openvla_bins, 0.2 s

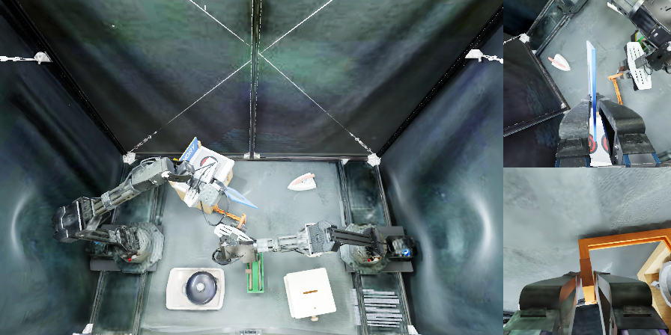R -45 233 1154, 17 -17 97, -89 -45 8, 12. L -89 72 897, 62 34 70, -53 85 5, 4. Camera 1231, 1 -44 -90

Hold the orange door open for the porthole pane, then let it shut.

123 133 125 129 132 142 25 132 133 149 124 87 136 0
